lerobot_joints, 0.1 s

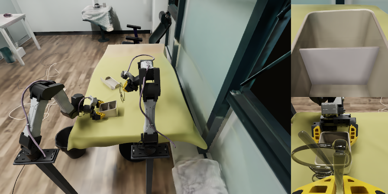R joints 1 105 87 -74 -57 -92, 334 -166 200, -3 84 -54, 100 3 -2, 5. L joints -28 130 46 66 59 15, 310 -13 36, 4 -98 -18, -100 -4 2, 86. Camera -443 -264 815, 75 -4 -66, -5 -100 0
{"right_j1.pos": 0.6, "right_j2.pos": 105.1, "right_j3.pos": 87.4, "right_j4.pos": -74.5, "right_j5.pos": -57.0, "right_j6.pos": -91.7, "right_grip.pos": 5, "left_j1.pos": -27.8, "left_j2.pos": 130.5, "left_j3.pos": 45.5, "left_j4.pos": 65.7, "left_j5.pos": 58.6, "left_j6.pos": 15.5, "left_grip.pos": 91}

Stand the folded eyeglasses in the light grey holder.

{"right_j1.pos": 3.9, "right_j2.pos": 103.5, "right_j3.pos": 85.2, "right_j4.pos": -68.7, "right_j5.pos": -57.5, "right_j6.pos": -85.5, "right_grip.pos": 0, "left_j1.pos": -27.4, "left_j2.pos": 130.3, "left_j3.pos": 45.0, "left_j4.pos": 65.6, "left_j5.pos": 59.0, "left_j6.pos": 16.0, "left_grip.pos": 100}
